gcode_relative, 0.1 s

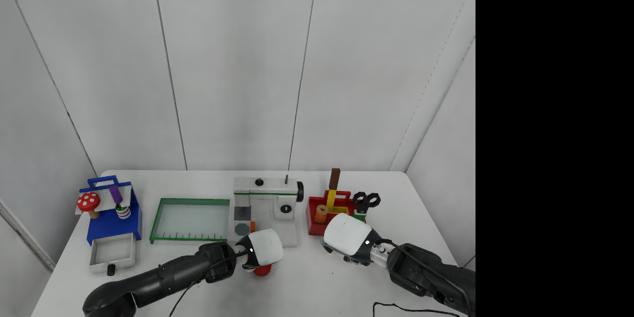R 412 -252 119, 0 0 -100, 59 81 0, 30, tips -60 127 174, -54 180 166, -41 122 106, -59 127 97, -85 124 93. L 433 -56 23, 24 8 -97, 32 -95 0, 57, tips -5 114 188, -5 191 182, 5 124 115, 24 130 113, 45 130 116. Camera 9 5 828, 74 1 -67, 0 -100 -1

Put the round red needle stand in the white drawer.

T1 G91 G1 X0.0 Y0.0 Z0.0 A0.0 B0.0 C0.0 S35.7
T2 G91 G1 X0.1 Y0.0 Z6.1 A0.0 B0.0 C0.2 S10.1
